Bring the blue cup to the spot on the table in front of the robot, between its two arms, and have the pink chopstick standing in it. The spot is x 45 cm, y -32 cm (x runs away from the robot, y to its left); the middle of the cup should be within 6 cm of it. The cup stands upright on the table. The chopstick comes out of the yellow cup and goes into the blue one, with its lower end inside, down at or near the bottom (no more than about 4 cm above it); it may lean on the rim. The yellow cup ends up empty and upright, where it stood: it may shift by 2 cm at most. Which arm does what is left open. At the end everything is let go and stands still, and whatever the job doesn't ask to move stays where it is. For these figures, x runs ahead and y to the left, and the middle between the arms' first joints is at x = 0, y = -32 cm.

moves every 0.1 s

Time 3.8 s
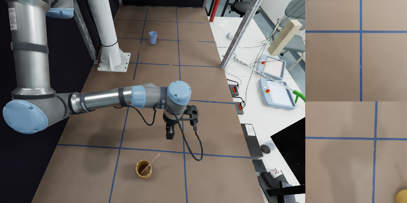C555 R518672322496600503494502400089 L540673719494600493491493401088

R498500495498499502460 L497501494500500500460
R496500490497498503460 L495501487500500500460
R491499476492496507460 L488503470500500500460
R486498464489495511490 L482505454
R479497447483493516468 L474507434499500499460
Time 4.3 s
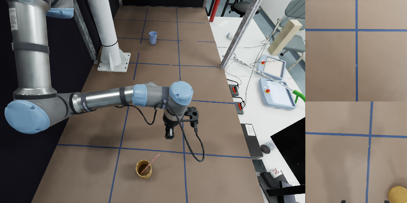C555 R516672317491600497497497400054 L538673713494600493491493401054

R474496434479491520485 L467508419499499499476
R473496432478490521500 L462509408499499498488
R473495433479490521500 L459509402499499498487
R478495445483492517500 L458509399
R483496457487493514500 L457509398
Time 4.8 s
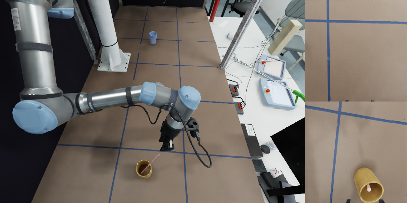C555 R509671300474594477508478403045 L529676689495600493492492401036

R489497472491496509500 L457509397499499499500
R493499483495497506500 L457509396
R496499491497498503500 L457509396498499498500
R498500495 L457509396
R499500498 L457509396
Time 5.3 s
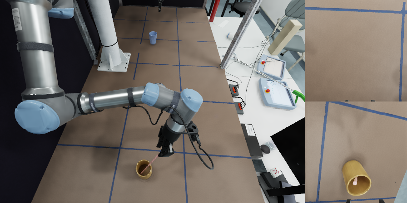C555 R507670293468590469513472405045 L515679655497600492492492401036

L457509396
L457510396498499499500
L457509396
L460509403498499498500
L463508410
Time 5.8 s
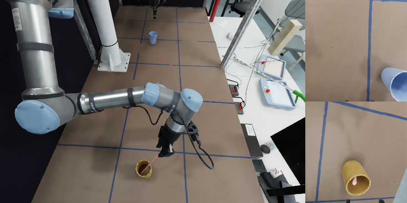C555 R507670293468589468514471405045 L503682625498600491493490401036

L470506428
L477504444
L485502463
L491501477
L495500487
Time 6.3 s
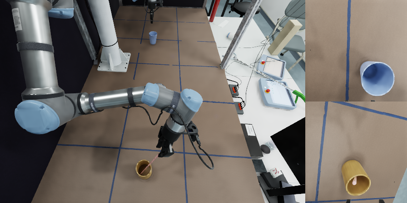C555 R507670293468589468514471405045 L496684609499599490494490401036

L497500493
L499500497
hold
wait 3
R501507501 L502507499
R502515501 L504515497
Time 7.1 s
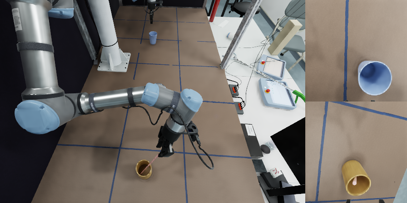C555 R507670293468589468514471405045 L496684608499599490493490401036

R501531501 L509533494
R499545500 L514550492
R494553496 L514561491
R489556493 L513567491
R485552490 L509563493
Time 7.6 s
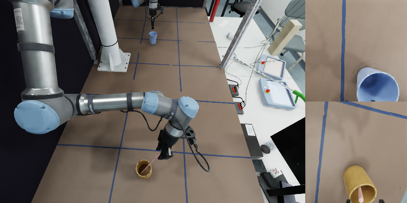C555 R507681293468589468514471405045 L499696606499599490493490401036

R484546488 L506557494
R486535490 L503543496
R489526492 L501532497
R492516494500501500460 L500520499500500500464
R495510496500501500460 L500512500500500500464
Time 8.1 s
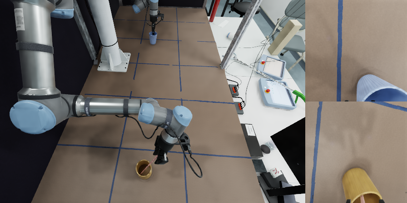C555 R503692290468589468514471405045 L500710604499599490493490401036

R497506498500501500460 L500506500500500500464
R498503499 L500503500
R499502499500500501467 L500502501500500500477
R499501499500500501484 L500501501500500500493
R499501499500500501493 L500501501500500500494
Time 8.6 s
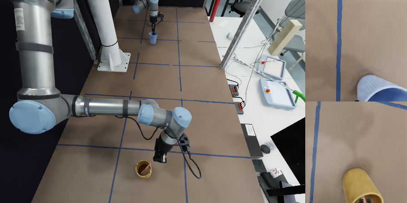C555 R502693290468589469513471405008 L500711604499599489493489401006

R499501500500500500493 L500501501500499500494
R499501500500500500493 L500501501500499500494
hold
hold
hold
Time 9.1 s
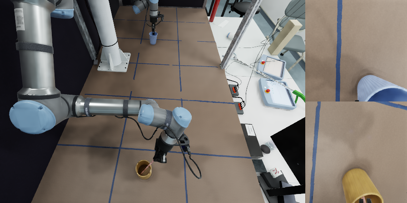C555 R502693290468589469513471405008 L500711604499599489494489401006

hold
R500495501 L500494502
R502490502 L500488502
R505477505 L500473502
R510465508 L500459501
R514452511 L500457501
R516442512 L500459501
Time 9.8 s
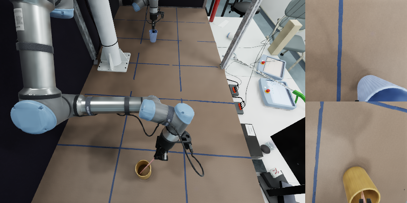C555 R504687291468589469513472405008 L500704604499599489494489401006

R515433512 L500471501
R514426511 L500481502
R511432509 L500489502
R509441507 L500494502
R506459505 L500496501
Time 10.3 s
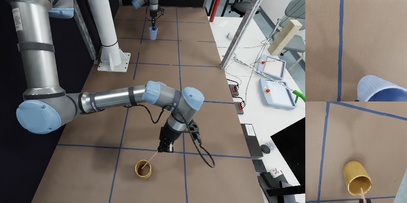C555 R508668294468589469513472405008 L500698604499599489494489401006

R504474503 L500497501
R502485502 L500498501
R502491501
R501495501
hold
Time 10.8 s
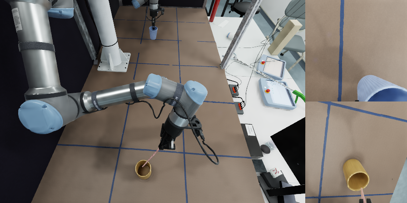C555 R508662295468589469513471405008 L500698604499599489494489401006

hold
R500502500
R500503499
R500503499
R499503499
R499503499
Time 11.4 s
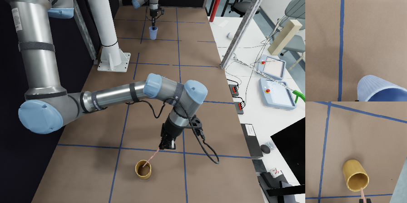C555 R509662295468589468513471405008 L500698604499599489494489401006

R499502500
hold
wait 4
R501499506 L502500492
R502498512 L504500484
R505497528501500500493 L510500463
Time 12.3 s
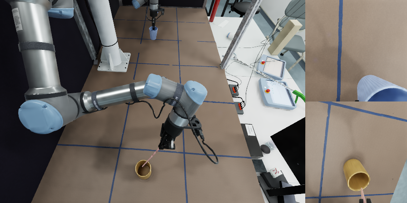C555 R508663296468589469513471405008 L501698602499599489494489401006

R508496542502501499493 L515500445
R511495562503501499493 L521500425
R514494578504501498493 L526500410
R516494592504502498493 L528499401
R517493600504502498493 L530499395
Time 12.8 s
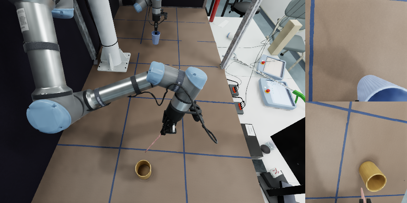C555 R511661314468591472511474404008 L507698580499599489494489401006

R517493605504502498493 L530499392
R517493607504502498493 L530498391
R517494609505502498493 L531498390
R517494609505502498493 L531498390
R518495610505502498493 L530500393
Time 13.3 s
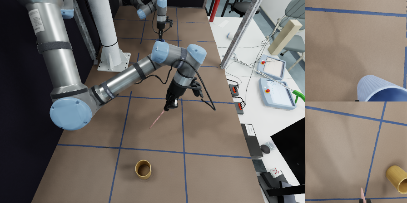C555 R516660343469592476509478403008 L516698551499599489494489401006

R518495610505502498493 L528502397
R518495610504501498493 L523510414
R517495610504501498493 L519518430
R517495610504501498493 L513526453
R517495610505502498493 L508531470
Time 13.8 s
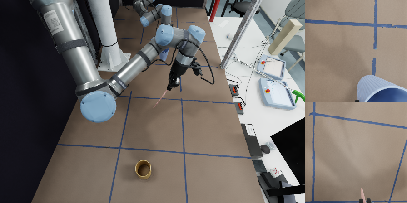C555 R522658379471594481507483402008 L524702524499599489494489401006

R517496610505502498493 L504530484
R517496610505502498493 L502527492
R517497609505502499493 L501520496
R517497609504502499493 L500515498
R517497609504502499493 L500509499500501500530
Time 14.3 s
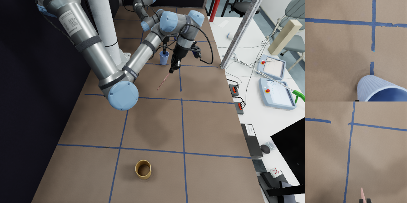C555 R527657411472595487504487401008 L524710521499599490494489401006

R517497609504502498493 L500505499500501500530
R517498610504502498493 L500502499500500500531
R517498610505502498493 L500501499500500500530
R517499610505502498493 L500494500500500500520
R517499610505502498493 L500487501
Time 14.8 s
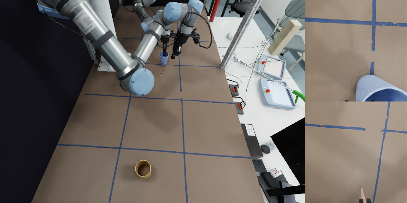C555 R532657444473596491502492400008 L524710521499599490494490401036

R517499610505502498493 L500470504
R517499610505502498493 L501455506
R517499610505502498493 L502447521
R517500610505502498493 L503444535
R517500609504502498493 L505451559
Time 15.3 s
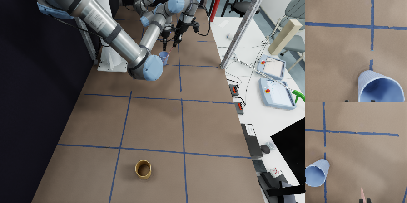C555 R537657476475597497499496400008 L525698525499599489494489401036

R517500608504502498493 L506458579
R515500598504502499493 L506465591
R514500588504501499493 L506469597
R511500570503501499493 L505476585
R508500554 L504481570
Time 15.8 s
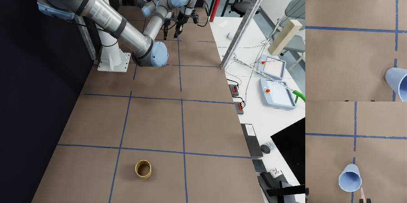C555 R542657504476597501497500400008 L526688550499599489494489401036

R505500536 L503487548
R503499521 L502492530
R502499512 L501495517
R501499506 L501497509
R501499504 L500498505
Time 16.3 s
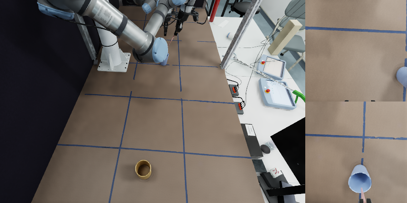C555 R542657511476597502497501400008 L527686559499599489494489401036

R501499502 L500499503
hold
hold
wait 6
R499506500
R499511500
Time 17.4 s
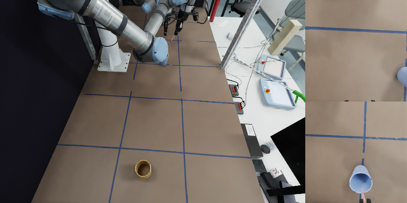C555 R543657511476597502497501400008 L527685559499599490494490401036

R497525500
R496538500
R494549500
R492557500
R491560500
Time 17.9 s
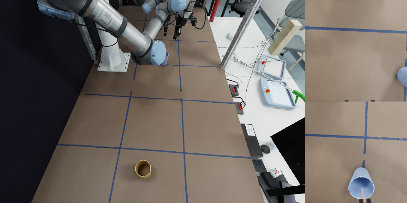C555 R541668512477597502497501400008 L527686559499599490494490401036

R490562499
R491557499
R491553499
R493543499
R494536499
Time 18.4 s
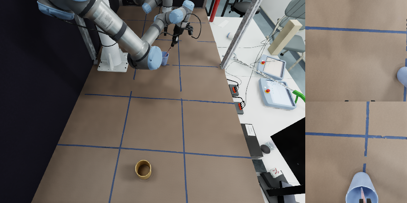C555 R539683512477597502497501400008 L527686559499599490494490401036

R496526499
R497519499
R498513499
R498508499
R499505499
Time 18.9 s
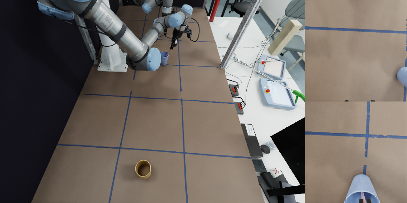C555 R538689512477597502497501400008 L527686559499599490494490401036

R499504499
R499503499
R499502499
R500502499
hold
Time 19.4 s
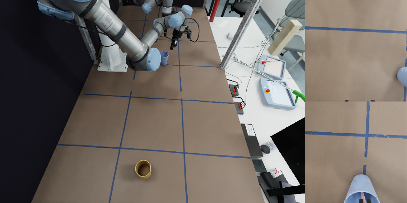C555 R538690512476597502497501400008 L527686559499599490494490401036

hold
hold
hold
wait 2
R500499500500500500538
R500499500500500500538
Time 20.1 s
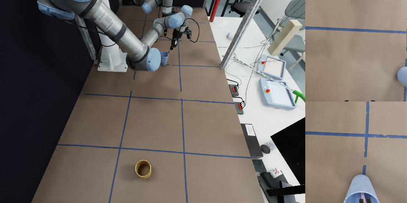C555 R538690511476597502497501400008 L527686559499599490494490401036

R500499500500500500538
R500499500500500500537
R500499500500500500529
R500499500500500500511
hold
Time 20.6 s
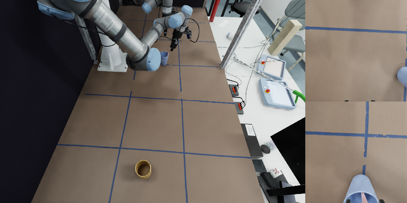C555 R538690511476597502497501400045 L527686559499599490494490401036

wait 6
R503494500
R505487500
R511470500
R516455499
R520443499
R522436499
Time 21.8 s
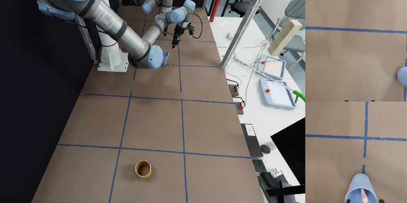C555 R541680511476597502497501400045 L527686559499599490494490401036

R520443499
R516451499
R511467499
R507479499
R504489500
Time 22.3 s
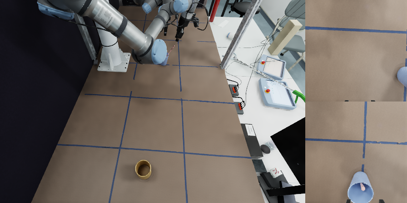C555 R546668511476597502497501400045 L527686559499599490494490401036

R502495500
R501498500
hold
hold
hold
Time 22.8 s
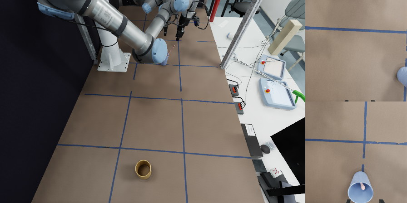C555 R546666511476597502497501400045 L527686559499599490494490401036

hold
hold
hold
hold
hold
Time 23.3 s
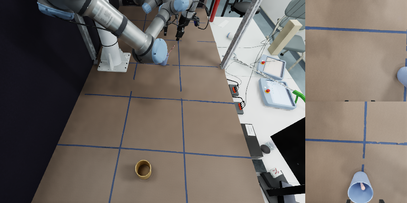C555 R546666511476597502497501400045 L527686559499599490494490401036

hold
hold
hold
hold
hold
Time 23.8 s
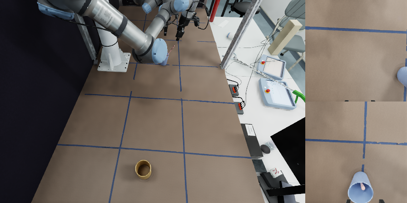C555 R546666511476597502497501400045 L527686559499599490494490401036

done
